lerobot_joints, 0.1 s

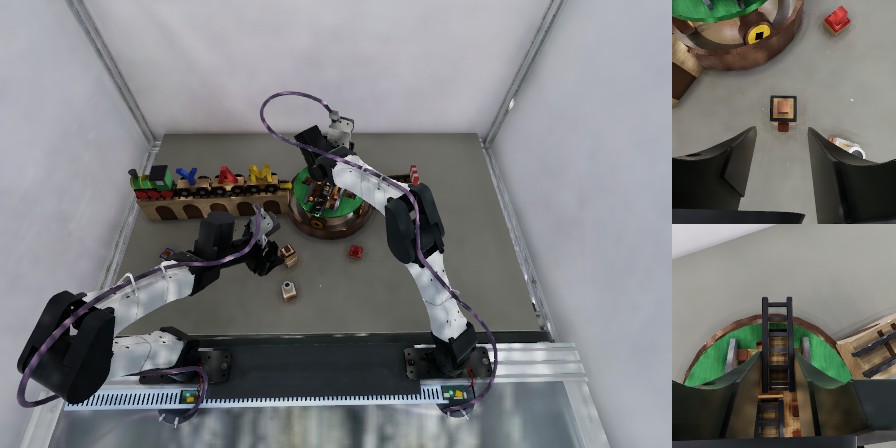R joints 36 132 116 -33 49 38, 521 -63 127, 79 -34 -51, -38 -93 3, 32. L joints -26 67 27 5 25 16, 259 109 93, 48 -71 -51, -82 -57 1, 51. Camera -184 -23 902, 54 -2 -84, -2 -100 2
{"right_j1.pos": 35.9, "right_j2.pos": 131.8, "right_j3.pos": 115.6, "right_j4.pos": -32.9, "right_j5.pos": 48.9, "right_j6.pos": 37.8, "right_grip.pos": 37, "left_j1.pos": -26.2, "left_j2.pos": 67.0, "left_j3.pos": 26.7, "left_j4.pos": 5.2, "left_j5.pos": 24.8, "left_j6.pos": 16.0, "left_grip.pos": 61}

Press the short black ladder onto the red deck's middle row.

{"right_j1.pos": 36.8, "right_j2.pos": 131.8, "right_j3.pos": 115.4, "right_j4.pos": -30.7, "right_j5.pos": 48.9, "right_j6.pos": 38.1, "right_grip.pos": 21, "left_j1.pos": -26.2, "left_j2.pos": 67.0, "left_j3.pos": 26.7, "left_j4.pos": 5.2, "left_j5.pos": 24.8, "left_j6.pos": 16.0, "left_grip.pos": 61}
